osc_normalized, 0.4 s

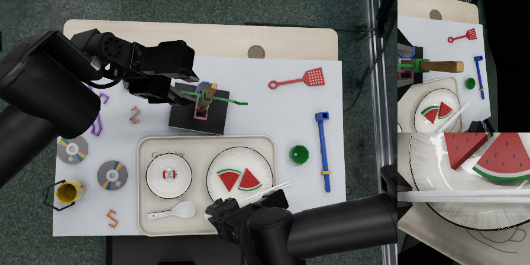R 133 -89 45, -10 24 -97, -93 -36 0, 12. L 418 -12 256, -11 -69 -72, -99 15 1, 34. Camera 298 16 867, 6 -8 -100, 1 -100 8

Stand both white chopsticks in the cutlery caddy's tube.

[0.002, 0.005, 0.035, 0.004, -0.002, -0.003, 1.00, 0.000, 0.000, 0.000, 0.000, 0.000, 0.000, 0.35]
